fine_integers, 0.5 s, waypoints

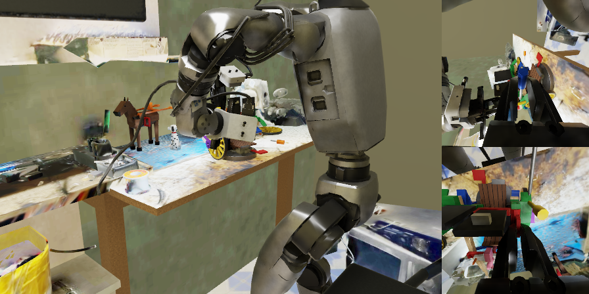R 243 80 125, -12 1 -99, 23 97 -2, 5. L 135 129 110, 9 -96 -26, -1 26 -96, 12. Camera -363 749 302, 64 -71 -29, -74 -67 0
24322,7987,12488,-3514,-30040,113,474,13476,12857,10950,-937,24416,-18623,1159

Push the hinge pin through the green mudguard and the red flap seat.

24299,7982,12478,-3512,-30036,122,0,13577,11951,11201,-879,24332,-18644,0
